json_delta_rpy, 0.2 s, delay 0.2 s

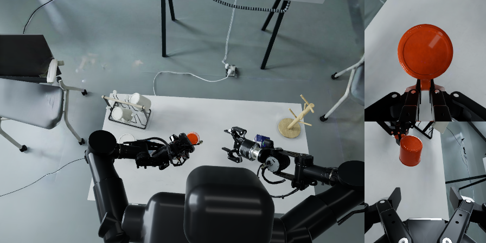R 372 -111 218, 51 63 -59, 78 -5 62, 79. L 376 68 110, 48 -26 -84, -77 -59 -26, 13. Camera -9 49 1222, 42 3 -91, 5 -100 -1

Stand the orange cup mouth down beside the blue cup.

{"right": {"position": {"x": -8.3, "y": -24.6, "z": -1.9}, "rotation": {"roll": 7.1, "pitch": -0.6, "yaw": -8.4}}, "left": {"position": {"x": -8.7, "y": 23.2, "z": -5.8}, "rotation": {"roll": -0.6, "pitch": 4.9, "yaw": 9.5}, "grip": 0.00}}
